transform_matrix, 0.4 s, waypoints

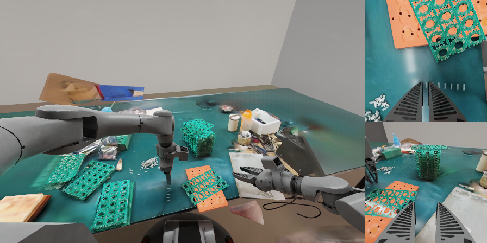R 256 -244 87, 70 48 -53, 57 -82 0, 52. L 261 96 19, 0 -1 -100, -100 -8 0, 13. Base. Camera -237 27 654, 86 0 -50, 0 -100 0
right matrix: 0.435 0.572 0.695 0.256 0.304 -0.820 0.485 -0.244 0.847 0.000 -0.531 0.087; gripper: 0.052
left matrix: 0.080 -0.997 0.003 0.261 -0.997 -0.080 -0.006 0.096 0.006 -0.002 -1.000 0.019; gripper: 0.013
base: 0.000 0.000 0.000

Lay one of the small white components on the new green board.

right matrix: 0.434 0.572 0.696 0.256 0.305 -0.820 0.484 -0.244 0.847 0.002 -0.531 0.086; gripper: 0.054
left matrix: 0.080 -0.997 0.002 0.260 -0.997 -0.080 -0.006 0.096 0.006 -0.002 -1.000 0.016
